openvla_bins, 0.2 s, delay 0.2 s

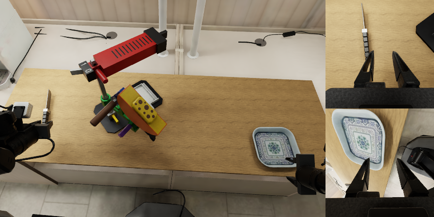R 399 189 683, -1 7 100, 0 100 -7, 48. L -396 49 728, 0 -30 95, 100 1 0, 34. Camera 774, 0 -53 -85

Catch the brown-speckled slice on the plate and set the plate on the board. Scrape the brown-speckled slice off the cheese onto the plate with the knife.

128 128 128 128 128 128 137 119 128 139 128 126 124 95
